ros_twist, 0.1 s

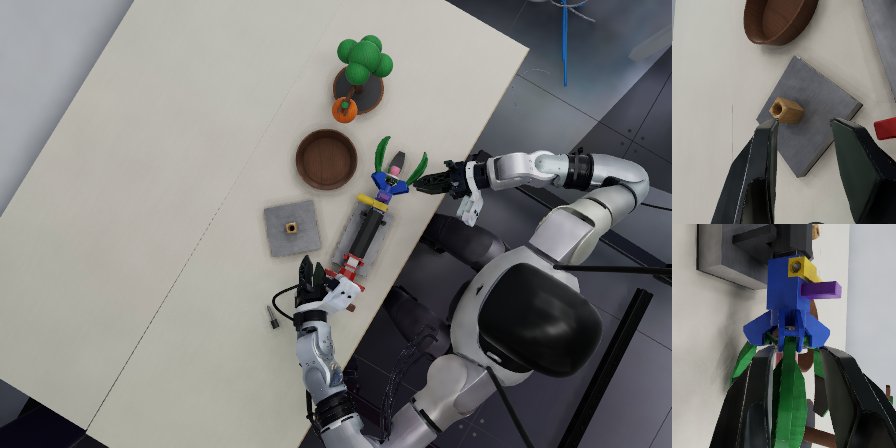R 213 -118 102, 67 59 -44, 50 8 86, 26. L 305 126 104, 48 -65 -58, -76 2 -65, 26. Camera 293 65 1083, 2 -3 -100, -83 -56 0

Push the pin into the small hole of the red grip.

right_twist: {linear: {x: 0.000, y: 0.000, z: 0.000}, angular: {x: 0.00, y: 0.00, z: 0.00}}
right_gripper: {position: 0.026}
left_twist: {linear: {x: -0.006, y: 0.101, z: -0.021}, angular: {x: -0.30, y: 0.36, z: 0.53}}
left_gripper: {position: 0.027}
